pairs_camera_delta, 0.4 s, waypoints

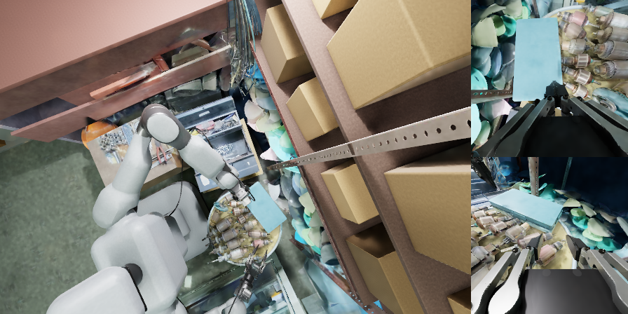R 139 478 1097, 48 -65 59, 86 48 -18, 49. L 61 225 1117, 31 46 83, -78 62 -4, 0. Camera 1230, 0 -8 -100

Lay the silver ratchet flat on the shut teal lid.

R: rotation rx=+0.0 ry=+0.0 rz=+0.1 grip=+1 | L: position x=-47 y=-108 z=-7 rotation rx=-5.5 ry=-8.9 rz=-17.4 grip=+25
